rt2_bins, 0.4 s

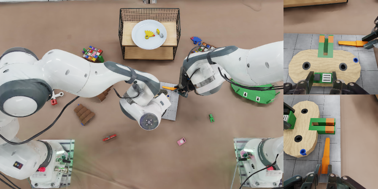R 344 -140 29, 10 50 -86, 98 -18 1, 15. L 273 -9 50, 52 -8 -85, -16 -99 0, 35. Camera -41 28 1065, 32 2 -95, -1 -100 -3

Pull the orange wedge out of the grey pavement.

0 128 127 127 128 128 128 146 128 127 128 128 128 128 76
